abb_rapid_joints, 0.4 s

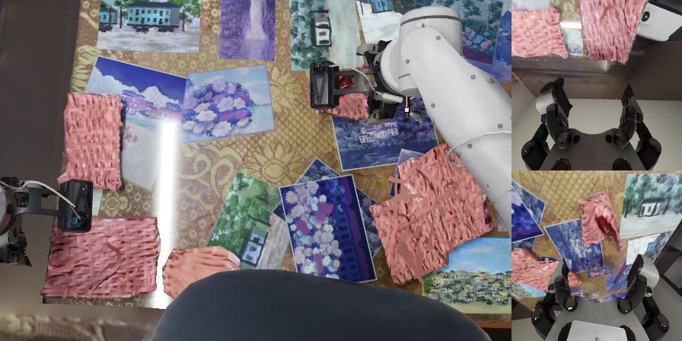R joints -13 -73 10 -56 -53 -57 52, 547 -91 97, 14 15 -98, 96 21 17, 111. L joints 3 9 14 -132 34 -39 -62, 213 377 154, -1 0 -100, -97 -22 1, 93. Camera 179 28 1029, 21 4 -98, 20 -98 0
T_ROB_R: MoveAbsJ [-13.0,-73.0,10.1,-55.8,-52.6,-57.0,52.2], vmax, fine, tool0;
T_ROB_R: g_MoveTo 110.7;
T_ROB_L: MoveAbsJ [3.3,9.1,14.4,-132.2,34.0,-39.1,-61.9], vmax, fine, tool0;
T_ROB_L: g_MoveTo 92.5;

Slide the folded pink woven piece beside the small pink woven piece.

T_ROB_R: MoveAbsJ [-6.7,-77.3,-4.0,-51.0,-56.9,-57.2,39.5], vmax, fine, tool0;
T_ROB_R: g_MoveTo 109.7;
T_ROB_L: MoveAbsJ [3.1,9.0,14.2,-132.1,34.0,-39.1,-61.8], vmax, fine, tool0;
T_ROB_L: g_MoveTo 92.8;
